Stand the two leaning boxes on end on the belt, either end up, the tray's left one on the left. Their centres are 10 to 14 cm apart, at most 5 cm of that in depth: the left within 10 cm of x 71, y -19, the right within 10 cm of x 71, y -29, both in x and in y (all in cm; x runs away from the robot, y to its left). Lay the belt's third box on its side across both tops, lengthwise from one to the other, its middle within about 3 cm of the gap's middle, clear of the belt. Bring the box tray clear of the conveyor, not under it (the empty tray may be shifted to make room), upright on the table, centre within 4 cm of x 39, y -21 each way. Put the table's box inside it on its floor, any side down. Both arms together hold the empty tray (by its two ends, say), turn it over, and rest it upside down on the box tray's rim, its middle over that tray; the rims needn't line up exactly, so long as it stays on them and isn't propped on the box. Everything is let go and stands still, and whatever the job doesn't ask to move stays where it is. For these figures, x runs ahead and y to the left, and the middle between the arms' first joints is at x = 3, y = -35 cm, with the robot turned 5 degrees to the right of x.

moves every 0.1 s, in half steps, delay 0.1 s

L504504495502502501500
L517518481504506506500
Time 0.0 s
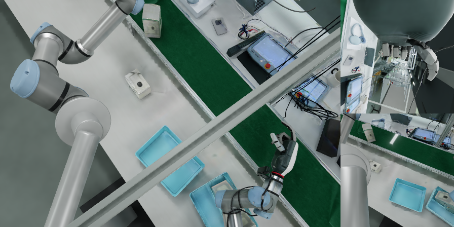C575 R620783309461459582563554556096 L502723493586453480547561564098

L536538459508512512500
L558566430513520519500
L578594395519530526500
L595624363526540534500
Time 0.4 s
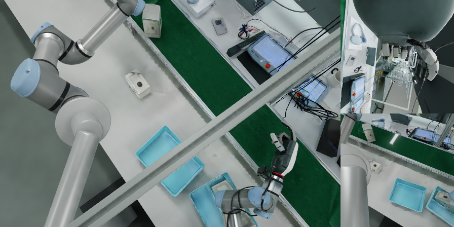C575 R620783309461459582563554556096 L506727489587458475547561564098

L605650330533550539500
L583624360527542532500
L581640335531548534500
L578658309536556536500
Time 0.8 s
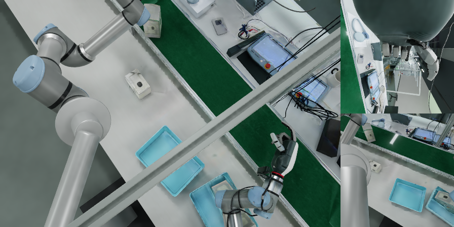C575 R620783309461459582563554556096 L517743472586474456550561562098

L560630343531546529500
L557654311538556533500
L547672284544566533500
L532640321536556527500
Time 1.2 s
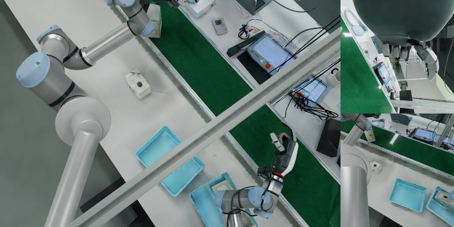C575 R620783309461459582563554556096 L526760451577493437554559560098

L522662291542566528500
L506676268548578526500
L500642311539564520500
L483656284545576518500
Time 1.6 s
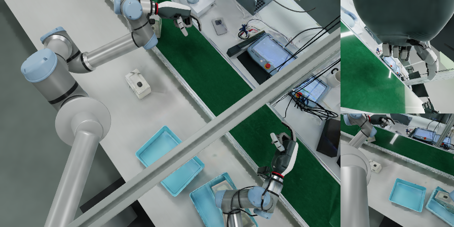C575 R620783309461459582563554556096 L529779426557514419563557554098

L464664269549584513500
L468632314540570509500
L450642295544580505500
L432646285547590499500
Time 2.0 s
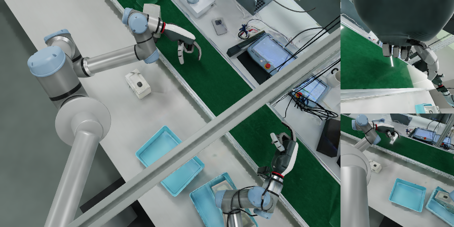C575 R620783309461459582563554556096 L526798401528533410574552542098

L441614329538572499500
L426620313540582494500
L411618308541590488500
L397622295541600481500
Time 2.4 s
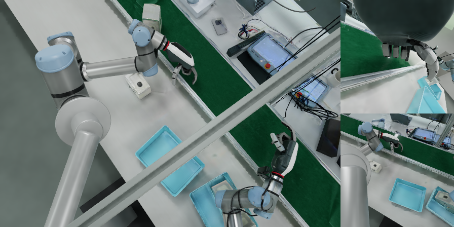C575 R620783309461459582563554556096 L519813378498549413585546524098

L415594339532582484500
L408588340530584478500
L406580343528586473500
L397576339526590466500
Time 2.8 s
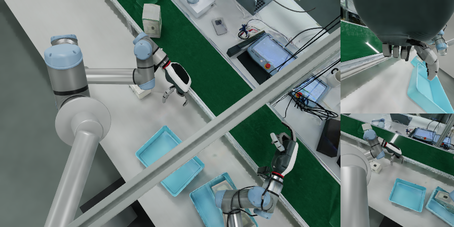C575 R620783309461459582563554556096 L508826357472562427592538497098

L395570339524592462500
L396560346519590458500
L404548358514584458500
L413538373509578460500
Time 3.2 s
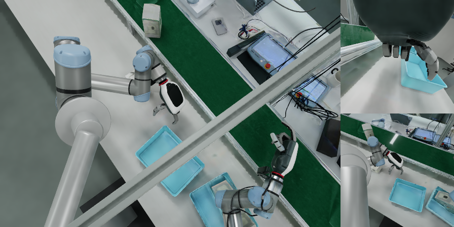C575 R620783309461459583563554556096 L496835338458574447590527466098

L422528390506568463500
L436520408503556469500
L450514427503544475500
L465508447500532480500
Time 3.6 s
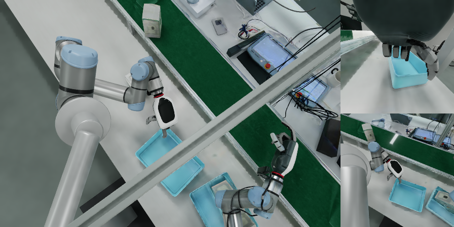C575 R620783309461459583563554556096 L486839324457582463580516442098

L476504465501520487500
L487502481500512491500
L492500490500506496500
L495500496
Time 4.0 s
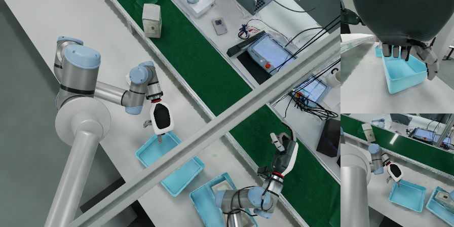C575 R620783309461459583563554556096 L483840320458585467574511434098

L497498497
hold
hold
hold
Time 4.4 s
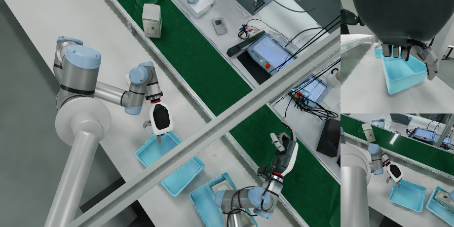C575 R620783309461459583563554556096 L482840319459585468573510433098

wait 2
L497512501502504490477
L496524500506508481477
L494528499505508478491
L494534499508510473506
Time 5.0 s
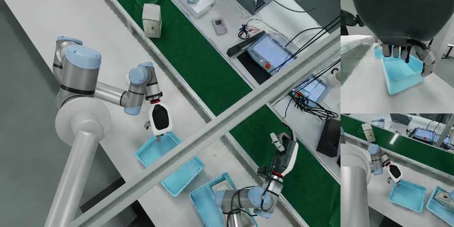C575 R620783309461459583563554556096 L482841319461587469573508432069

L491538500510512469500
L491536500509512471500
L494538499505508478500
L496542500504506486500
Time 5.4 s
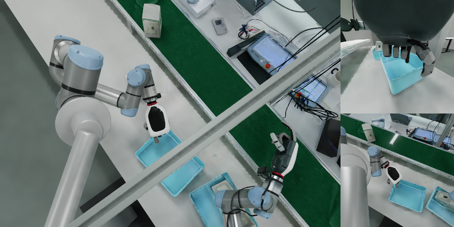C575 R620783309461459582563554556096 L481845319470592474570502429069

L498544499501502492500
L499550502
L499552502
L499552502
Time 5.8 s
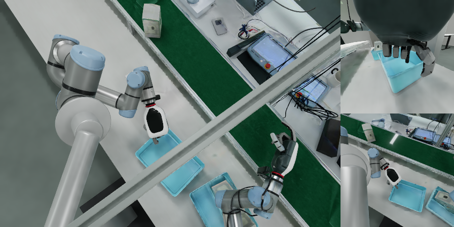C575 R620783309461459582563554556096 L481850319474593475569500427069

L501552503
L501540503
L502526501
L502514501
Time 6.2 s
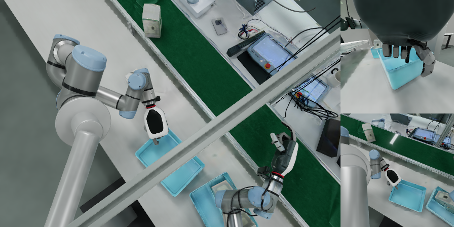C575 R620783309461459583563554556096 L481856319474593475569500428069

L500506500
hold
L502502501500500500460
L501502503500500500460
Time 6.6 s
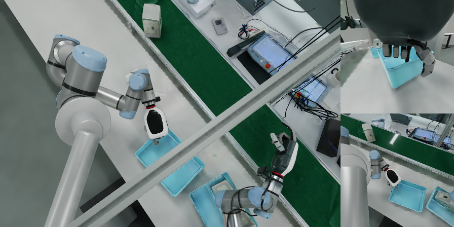C575 R620783309461459582563554556096 L481857319474593475569500428063

L501502503500500500460
L501502503500500500479
L499502502502500501482
hold
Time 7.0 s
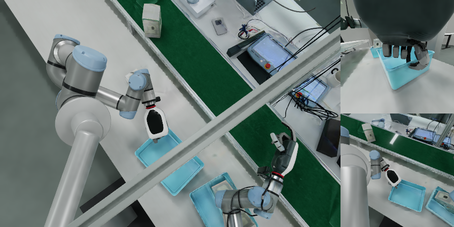C575 R620783309461459582563554556096 L481857319474593475569499427002

hold
hold
L500494500
L500488500
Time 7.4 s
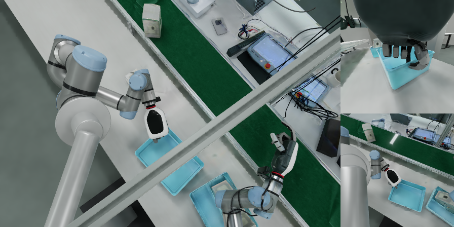C575 R620783309461459582563554556096 L481857319474593476569500427002

L488488497
L476488494
L467490491
L458494490
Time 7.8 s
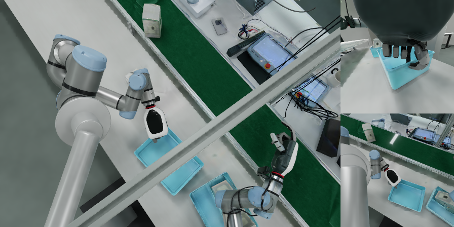C575 R620783309461459583563554556096 L480856319474593476569501428002

L453496488
L451496487
L451496487498502499500
L451496487
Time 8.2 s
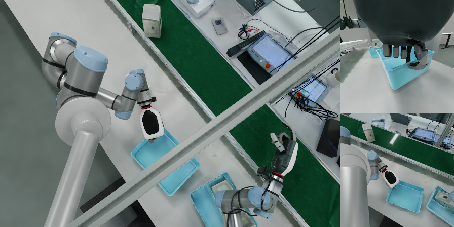C575 R620783309461459583563554556096 L474856318474593476569501428002

L453498488
L454498486
L452498485
L452496485
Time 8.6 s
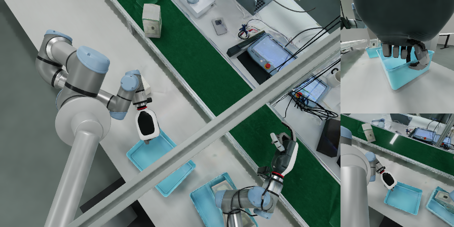C575 R620783309461459583563554556096 L469856317474593476569500427002

L451496487500502500500
L451496487
L451496487
L451498487
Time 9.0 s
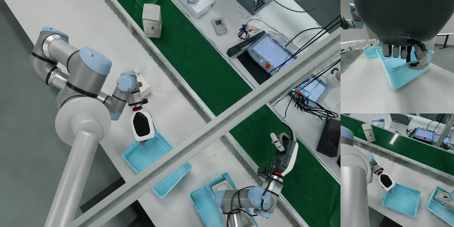C575 R620783309461459583563554556096 L463856316474593476568501427002

L451498487498502499500
L451498487
L451496487
L451496487
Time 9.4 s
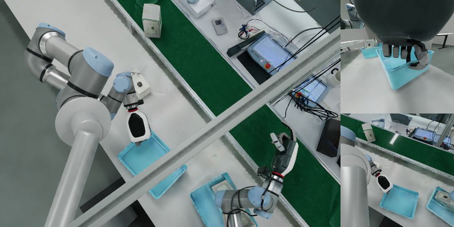C575 R620783309461459583563554556096 L457856314473593476568501426002

L451496487500502500500
L451496487
L453496488
L453496488500502500500
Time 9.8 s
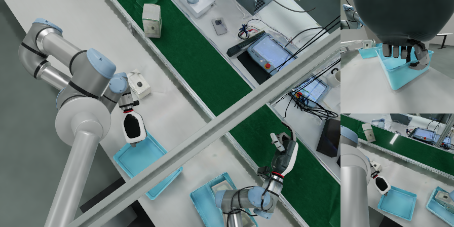C575 R620783309461459583563554556096 L451856313473593476567501426002

L456496487
L457496487
L461498489
L466498489498502499500
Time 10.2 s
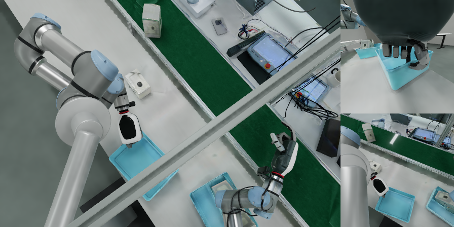C575 R620783309461459583563554556096 L446856312473593477567501426002

L467498490
L471498491
L474496490
L475496491
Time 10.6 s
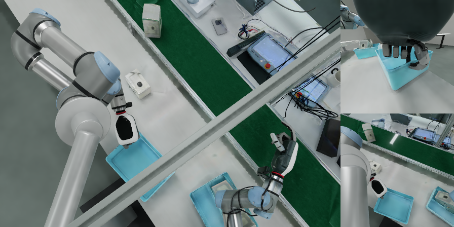C575 R620783309461459583563554556096 L442856311473593476567501425002

L479496493
L481496494
L484496493
L485496493
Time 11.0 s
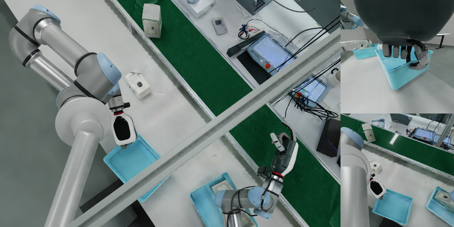C575 R620783309461459583563554556096 L439856311473593476566500425002

L485496493
L487496494
L489496495
L490496493
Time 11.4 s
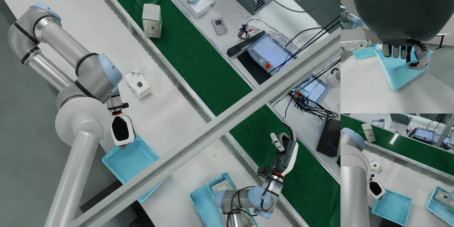C575 R620783309461459583563554556096 L437856310473593476566500425002

L492496494
L492496494
L492496494
L492496494
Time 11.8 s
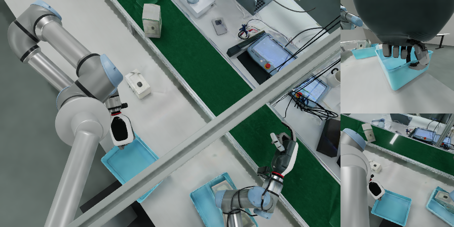C575 R620783309461459582563554556096 L436856310473593476566500425002

L494498495500502500500
L494498495
L494498495
L495500496
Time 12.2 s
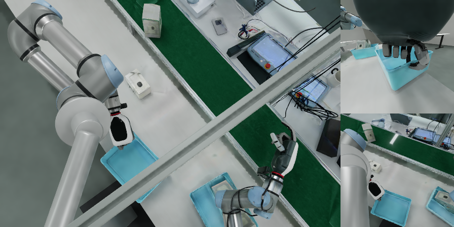C575 R620783309461459582563554556096 L435856310473593477566501425002

L497500497
L499502497
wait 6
L501498498498500499540
L501498498498500499540
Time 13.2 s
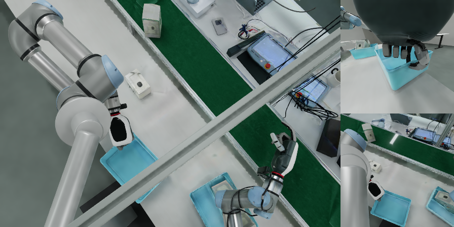C575 R620783309461459582563554556096 L434856309473593477566501425005

L500500500498500499534
L499500502500500500512
L497500503500500500507
L498500504502500501505
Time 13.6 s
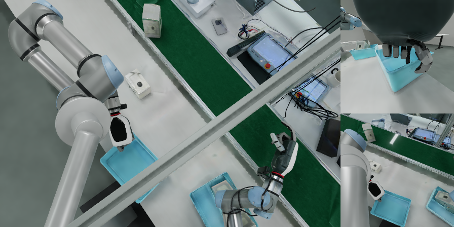C575 R620783309461459582563554556096 L435856309473593476566500425037

hold
hold
L500488500
L501474498
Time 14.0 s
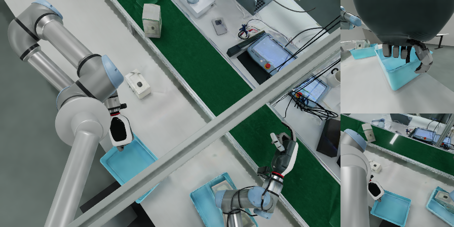C575 R620783309461459582563554556096 L434856310472593477566500425038

L502464496
L501456498
L501460498
L501458498498500499540
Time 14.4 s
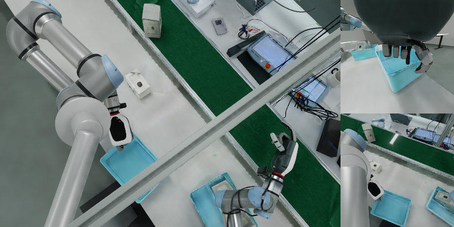C575 R620783309461459582563554556096 L434853309473593477566500425038

L501458498498500499540
L500454500500500500540
L501452498500500500521
L501450498500500500513
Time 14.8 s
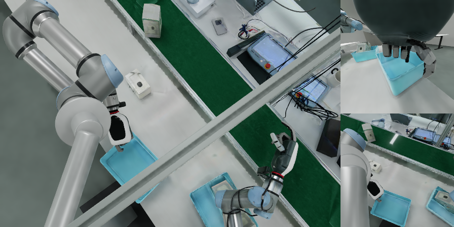C575 R620783309461459582563554556096 L434848309473593477566500425082

L501454498500500500506
L507456494500502504505
L513458491500506509500
L519460487501508512500
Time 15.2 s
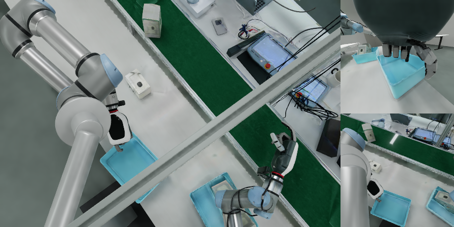C575 R620783309461459582563554556096 L434842309472593477565501424088

L525460483502510514500
L526460481502512516500
L529460480503512517500
L523468484502510514500
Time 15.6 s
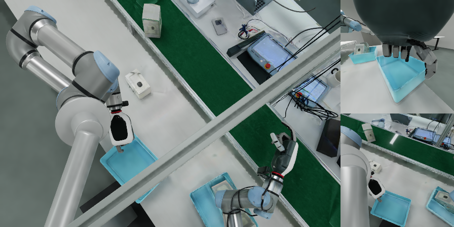C575 R620783309461459582563554556096 L437838308466592479562505422088

R500494500499498502500 L523468484502510514500
R500488500500498504500 L523468484502510514500
R500482500499496506500 L523464482502510514500
R502476501501496507500 L525464483502510514500
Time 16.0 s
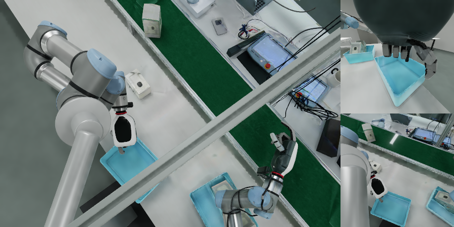C575 R620783308461459582562554556096 L440834306459590482558510419088

R502472501501496507500 L525464483502510514500
R502474501501496507500 L525464483502510514500
R502476501502496505500 L522468486502508514500
R502454501501492512500 L535450476503514523500
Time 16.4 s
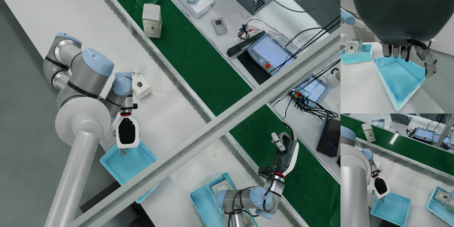C575 R620781309461457582559556558096 L442830304453587484554514417088

R502432501501488518500 L549430465505522533500
R502438501501490518500 L544438470505520528500
R501450498501492513500 L535450476504514521500
R501468498500496509500 L522466486503508512500
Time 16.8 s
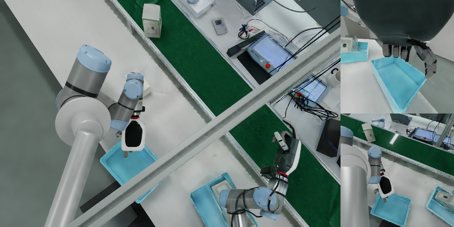C575 R620775309461455580554559560096 L447824301443582489547521414088

R501480498 L512482492501504507500
R502488501 L506492496
R502492501 L503498497
R502494501
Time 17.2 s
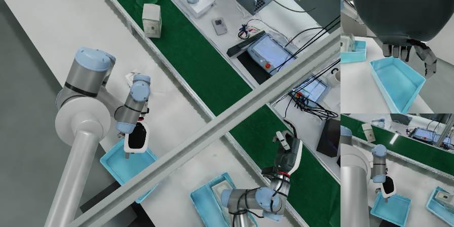C575 R620773308461454580551561560096 L449821299440579492543524413088

hold
hold
hold
hold
